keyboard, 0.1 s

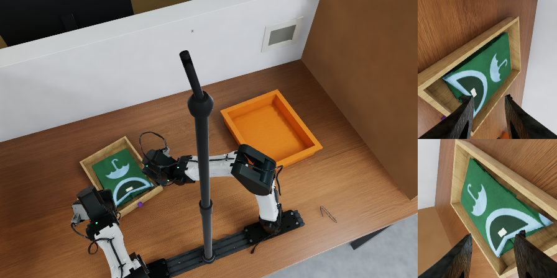R -225 1063 552, -59 69 42, 63 72 -29, 35. L -365 1055 444, -25 68 69, -19 -74 65, 35. Camera 1187, 0 84 54, 100 0 0

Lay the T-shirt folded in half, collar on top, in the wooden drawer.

R> d8 r14 w6 k2 e1 l3 x1 L> a8 r16 s5 k3 q1 l1
